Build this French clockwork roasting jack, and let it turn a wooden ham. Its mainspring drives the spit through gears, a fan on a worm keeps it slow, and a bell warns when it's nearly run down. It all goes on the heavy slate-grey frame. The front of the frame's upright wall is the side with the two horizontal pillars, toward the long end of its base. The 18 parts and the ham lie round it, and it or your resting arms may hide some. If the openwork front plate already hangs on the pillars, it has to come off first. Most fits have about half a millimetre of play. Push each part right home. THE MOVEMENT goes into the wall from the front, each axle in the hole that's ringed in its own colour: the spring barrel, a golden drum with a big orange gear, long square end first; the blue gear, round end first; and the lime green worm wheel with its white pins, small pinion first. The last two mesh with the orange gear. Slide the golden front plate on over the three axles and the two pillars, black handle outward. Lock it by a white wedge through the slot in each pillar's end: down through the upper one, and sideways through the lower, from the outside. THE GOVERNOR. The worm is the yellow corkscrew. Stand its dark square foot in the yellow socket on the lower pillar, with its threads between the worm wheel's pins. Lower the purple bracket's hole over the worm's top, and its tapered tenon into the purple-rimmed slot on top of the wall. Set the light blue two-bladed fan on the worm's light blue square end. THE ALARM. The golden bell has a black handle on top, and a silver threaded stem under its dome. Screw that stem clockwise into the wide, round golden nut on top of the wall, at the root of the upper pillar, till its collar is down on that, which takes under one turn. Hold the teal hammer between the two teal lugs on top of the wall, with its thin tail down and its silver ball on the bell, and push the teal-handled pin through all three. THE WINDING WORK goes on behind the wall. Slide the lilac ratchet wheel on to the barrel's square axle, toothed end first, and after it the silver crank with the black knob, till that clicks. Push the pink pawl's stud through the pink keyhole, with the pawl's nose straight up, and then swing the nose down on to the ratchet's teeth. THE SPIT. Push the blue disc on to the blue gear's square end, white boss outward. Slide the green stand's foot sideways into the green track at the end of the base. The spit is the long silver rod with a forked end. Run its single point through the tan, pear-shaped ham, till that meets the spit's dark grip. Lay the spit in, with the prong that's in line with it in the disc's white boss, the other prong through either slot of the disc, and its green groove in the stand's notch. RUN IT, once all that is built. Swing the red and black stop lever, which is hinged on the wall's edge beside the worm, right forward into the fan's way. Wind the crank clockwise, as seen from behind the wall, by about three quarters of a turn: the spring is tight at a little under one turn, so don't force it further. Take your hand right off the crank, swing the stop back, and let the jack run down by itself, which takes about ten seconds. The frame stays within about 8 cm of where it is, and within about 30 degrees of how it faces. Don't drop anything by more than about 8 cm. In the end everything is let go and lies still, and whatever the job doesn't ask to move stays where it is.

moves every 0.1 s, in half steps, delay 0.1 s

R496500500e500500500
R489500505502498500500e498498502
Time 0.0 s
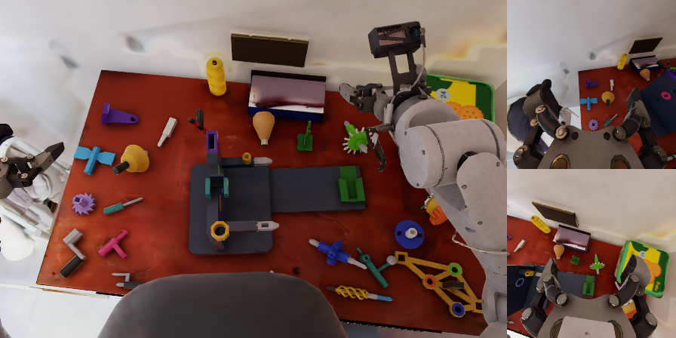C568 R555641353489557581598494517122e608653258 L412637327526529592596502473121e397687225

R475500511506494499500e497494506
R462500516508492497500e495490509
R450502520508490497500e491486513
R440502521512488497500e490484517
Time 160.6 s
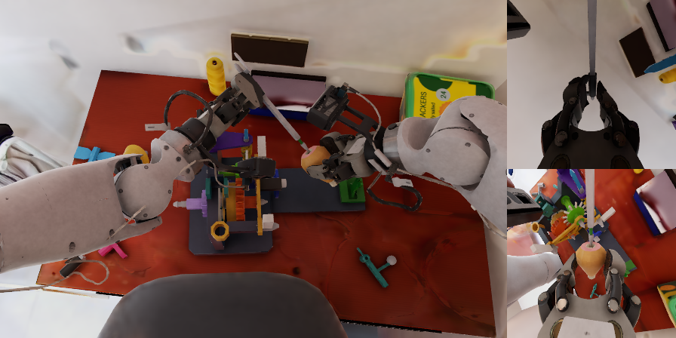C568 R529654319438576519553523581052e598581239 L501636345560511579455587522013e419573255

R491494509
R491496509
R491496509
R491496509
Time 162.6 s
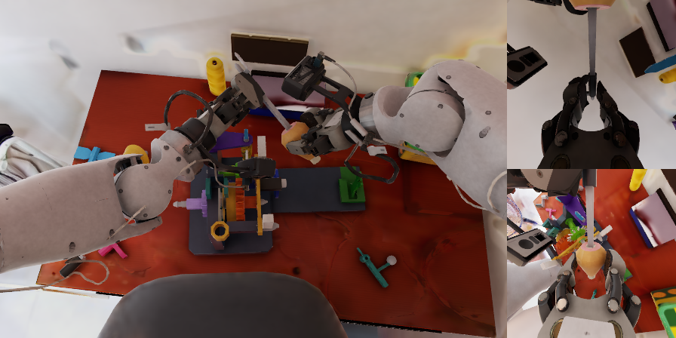C568 R520648327439577519554523581052e590579246 L501636345560511579455587522013e419573255

R489492511
R489492511
R489492509
R487492511
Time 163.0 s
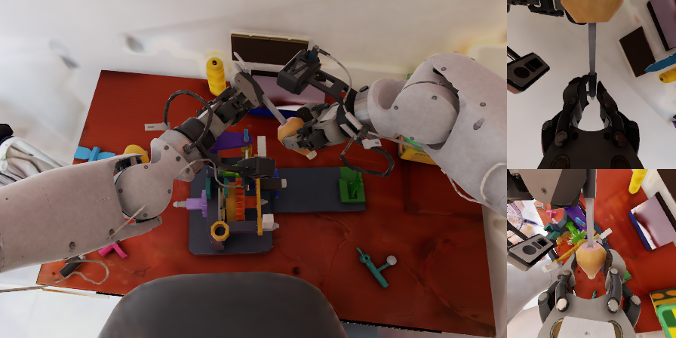C568 R518646329439577519554523581052e588579248 L501636345560511579455587522013e419573255

R487490511
R489492509
R489492509
R487492511
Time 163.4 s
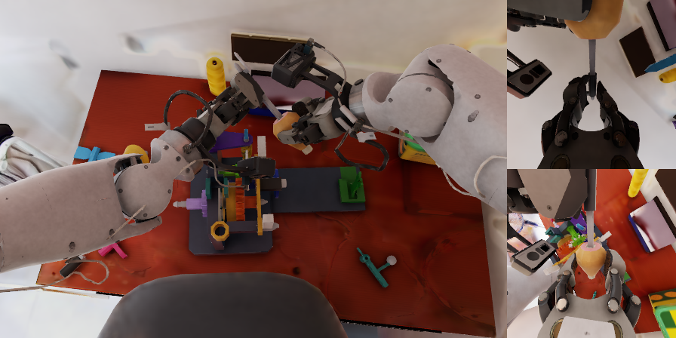C568 R516645331439577519554523581052e586579249 L501636345560511579455587522013e419573255

R491492509
R491494507
R489494509
R489492509
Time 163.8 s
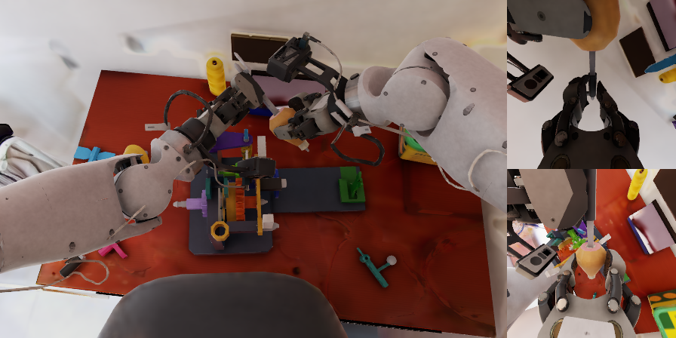C568 R514644332439577519554523581052e585579250 L501636345560511579455587522013e419573255

R489492509
R489492509
R487492511
R487492511
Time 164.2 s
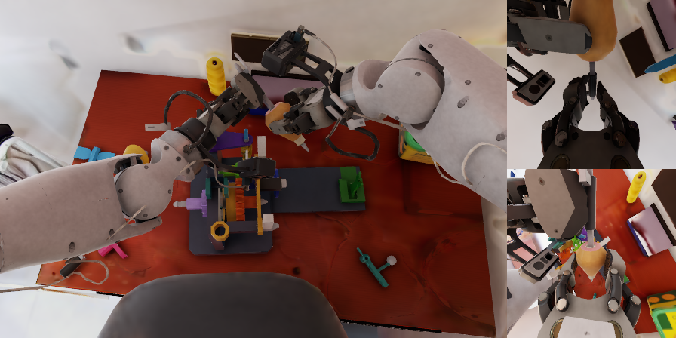C568 R512642334439577519554523581052e583579252 L501636345560511579455587522013e419573255

R489492509
R489492509
R487492509
R487492509
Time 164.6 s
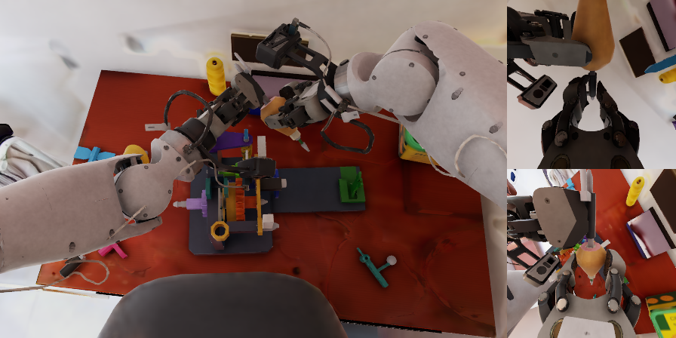C568 R510641336439577519554523581052e581579253 L501636345560511579455587522013e419573255

R489492509
R489492509
R487492511
R487492511
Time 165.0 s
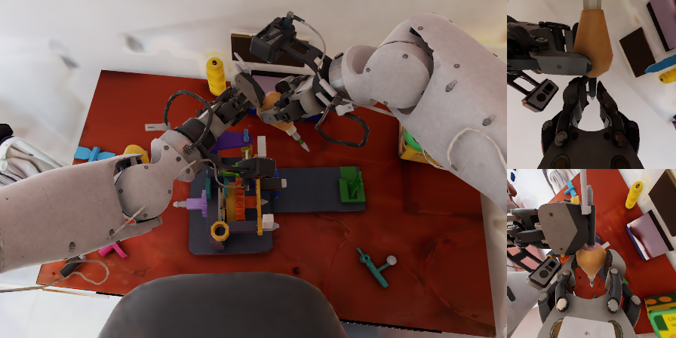C568 R509640337439577519554523581052e579579255 L501636345560511579455587522013e419573255

R489492509
R492492505 L506500497
R494492505 L508500495
R494492505 L508500495
